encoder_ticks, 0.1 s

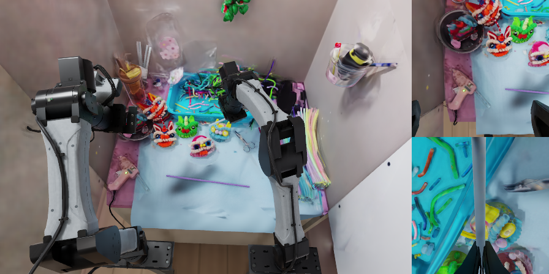R joints 20 129 115 -62 0 83, 468 -53 101, 23 9 -97, -87 -44 -24, 6. L joints 12 76 98 -83 6 11, 277 260 320, 49 0 -87, -1 -100 -1, 98. Camera -106 1 860, 54 3 -84, 4 -100 -1
2274,3514,3360,1339,2047,2994,6,2184,2917,3161,1106,2112,2172,98

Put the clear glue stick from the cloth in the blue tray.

2280,3567,3440,1367,2078,3097,0,2184,2917,3161,1106,2112,2172,98
